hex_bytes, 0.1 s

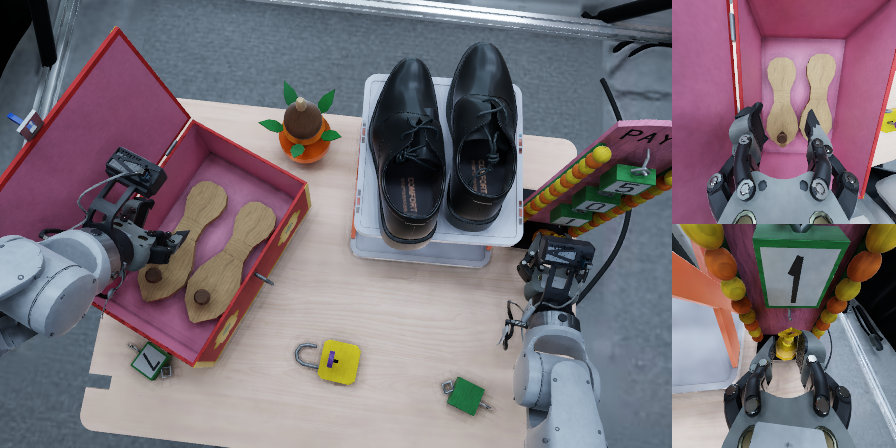R 349 880 192, 18 35 92, 98 -5 -17, 29. L -250 780 189, 25 85 46, 89 -2 -46, 53. Camera 943, 0 97 24, 100 0 0

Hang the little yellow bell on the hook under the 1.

800800800800800800DCD8087E285B8347FF81C8E5
